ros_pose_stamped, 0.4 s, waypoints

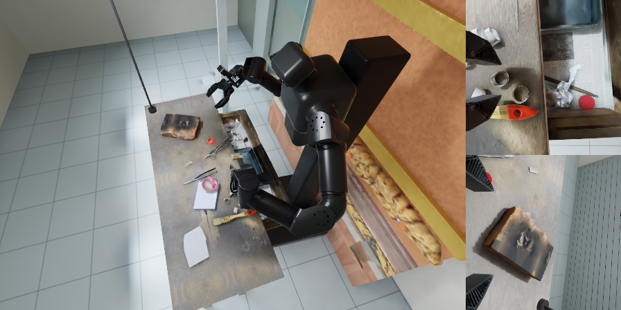R 378 -325 161, 78 25 -57, 30 -95 0, 103. L 309 248 41, 1 0 -100, -5 100 0, 42. Camera 433 690 1074, -11 -57 -82, -98 19 0
right_pose: {position: {x: 0.3782, y: -0.3248, z: 0.1606}, orientation: {x: -0.876, y: -0.136, z: -0.457, w: 0.069}}
right_gripper: {position: 0.1030}
left_pose: {position: {x: 0.3087, y: 0.2477, z: 0.0406}, orientation: {x: -0.023, y: 1.000, z: 0.001, w: 0.005}}
left_gripper: {position: 0.0422}

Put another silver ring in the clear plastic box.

left_pose: {position: {x: 0.3044, y: 0.2465, z: 0.0166}, orientation: {x: -0.023, y: 1.000, z: -0.001, w: -0.001}}
left_gripper: {position: 0.0423}
